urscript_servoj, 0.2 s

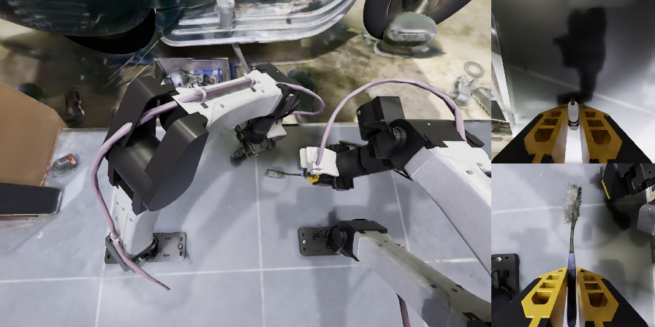R joints -2 66 41 -65 -27 -89, 165 -178 259, 2 47 -88, 100 -4 0, 10. L joints -47 128 99 -73 -3 16, 261 -20 196, -11 19 -98, -90 -44 1, 11. Camera 57 2 734, 28 -3 -96, -3 -100 2
servoj([-0.0350, 1.1561, 0.7177, -1.1316, -0.4763, -1.5554]) # right
rq_move(229) # right
servoj([-0.8278, 2.2385, 1.7267, -1.2762, -0.0460, 0.2827]) # left
rq_move(226) # left

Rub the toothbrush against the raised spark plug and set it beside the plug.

rq_move(255) # right
servoj([-0.8295, 2.2477, 1.7280, -1.2771, -0.0562, 0.2825]) # left
rq_move(255) # left
